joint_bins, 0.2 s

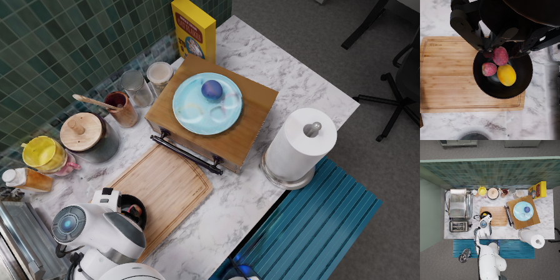R joints -7 -2 20 -152 0 151 14, 411 94 72, 0 0 -100, 0 100 0, 48. Camera 207 -92 938, 26 -24 -94, -71 -70 -1

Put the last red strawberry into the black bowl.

128 128 128 128 128 129 129 183
